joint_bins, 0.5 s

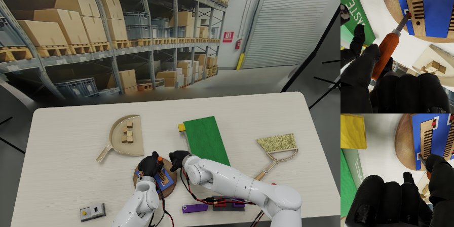R joints -33 -61 6 -89 -3 35 15, 473 24 113, -14 68 -72, -94 13 31, 39, tips 7 -113 206, 12 -162 200, -3 -123 128, 10 -123 116, 29 -121 107. L joints 84 -62 -52 -103 30 38 6, 495 85 135, 44 -72 -54, 82 57 -9, 20, tips 2 130 218, -2 156 201, -14 122 126, 0 125 114, 14 123 106. Camera 61 51 1369, 49 -2 -87, -7 -100 -1

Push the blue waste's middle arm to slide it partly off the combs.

128 128 128 128 128 128 128 101 128 128 128 128 128 128 128 128 128 128 128 128 128 128 128 129 127 128 133 128 124 132 0 128 128 128 128 128 128 128 128 128 128 128 128 128 128 128
